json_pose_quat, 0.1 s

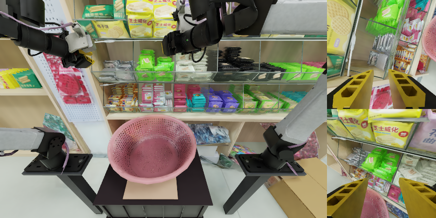R 240 -41 383, 87 42 -26, 45 -89 7, 62. L 244 294 347, 82 -38 -42, -54 -30 -79, 29. Camera -251 -1 428, 83 0 -55, 0 -100 0
{"right": {"position": [0.240, -0.041, 0.383], "rotation": [0.115, -0.766, -0.204, -0.599], "gripper": 0.062}, "left": {"position": [0.244, 0.294, 0.347], "rotation": [0.164, -0.622, 0.570, -0.511], "gripper": 0.029}}

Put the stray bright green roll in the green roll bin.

{"done": true}
